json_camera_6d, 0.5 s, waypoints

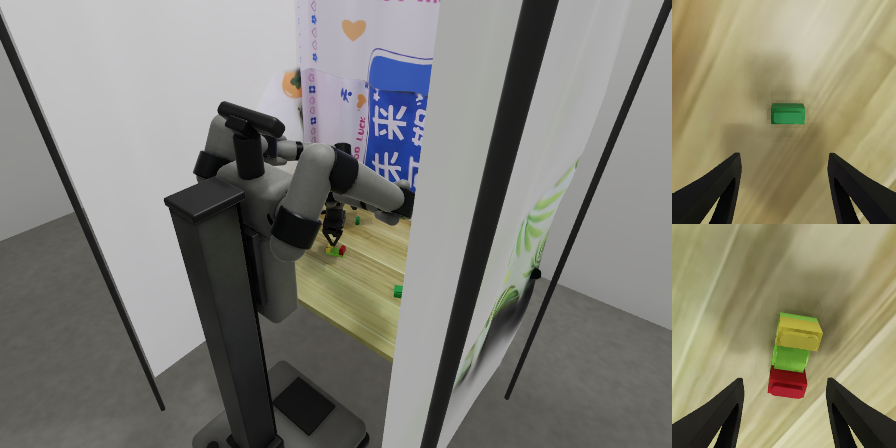R -7 52 1416, -1 82 57, 15 -56 82, 52. L 76 -81 1573, 18 82 54, -18 56 -81, 55. Camera 912, 0 -83 -56
{"right": {"position": [-0.007, 0.052, 1.416], "rotation": [-0.989, -0.093, 0.113, 0.146, -0.558, 0.817], "gripper": 0.052}, "left": {"position": [0.076, -0.081, 1.573], "rotation": [0.966, -0.048, -0.253, -0.183, 0.564, -0.805], "gripper": 0.055}}

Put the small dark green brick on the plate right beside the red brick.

{"right": {"position": [0.079, 0.082, 1.345], "rotation": [-0.899, 0.199, -0.390, -0.437, -0.456, 0.775], "gripper": 0.051}, "left": {"position": [0.074, -0.059, 1.584], "rotation": [0.969, -0.046, -0.244, -0.177, 0.561, -0.809], "gripper": 0.056}}
